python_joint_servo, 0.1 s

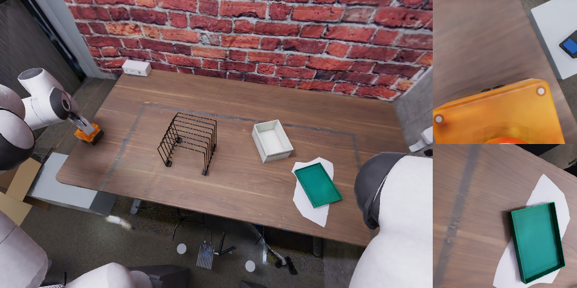R joints 11 43 -62 -87 47 81 153, 535 -540 274, -12 43 -90, -24 86 44, 78. L joints 43 40 -6 -98 5 138 -76, 531 659 87, 0 0 -100, 42 91 0, 68. Camera 146 4 791, 50 9 -86, 19 -98 0
right.servo_j([0.190, 0.744, -1.080, -1.517, 0.814, 1.413, 2.677])
right.gripper.move(0.078)
left.servo_j([0.746, 0.694, -0.098, -1.718, 0.095, 2.405, -1.320])
left.gripper.move(0.068)

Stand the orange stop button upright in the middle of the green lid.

left.servo_j([0.741, 0.710, -0.094, -1.707, 0.093, 2.411, -1.323])
